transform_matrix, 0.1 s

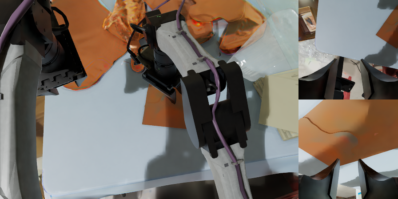R 422 -10 40, -1 0 -100, 79 -62 -1, 34. L 296 210 286, 42 19 -88, 42 -91 0, 41. Camera 2 6 721, 51 8 -86, 4 -100 -7
right matrix: 0.619 0.786 -0.008 0.422 0.786 -0.619 0.004 -0.010 -0.001 -0.009 -1.000 0.040; gripper: 0.034
left matrix: 0.800 0.424 0.425 0.296 0.376 -0.906 0.195 0.210 0.467 0.004 -0.884 0.286; gripper: 0.041

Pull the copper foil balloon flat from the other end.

right matrix: 0.619 0.785 -0.014 0.419 0.785 -0.619 0.002 -0.011 -0.007 -0.013 -1.000 0.043
left matrix: 0.802 0.425 0.421 0.298 0.378 -0.905 0.193 0.210 0.463 0.004 -0.886 0.285; gripper: 0.040
